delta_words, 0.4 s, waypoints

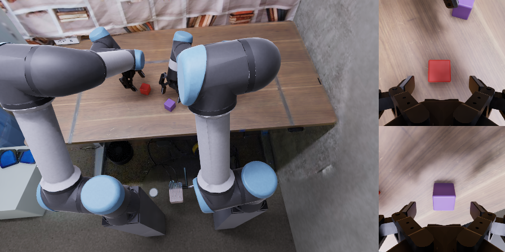R -108 878 637, -24 91 -34, 82 0 -58, 85. L -270 880 725, 40 91 -14, -32 -1 -95, 85. Camera 946, -2 88 48, 100 2 0

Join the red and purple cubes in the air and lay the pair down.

R left 4 down 25 near 8 tipaway 0 close 1 L right 11 down 23 tipaway 0 close 1
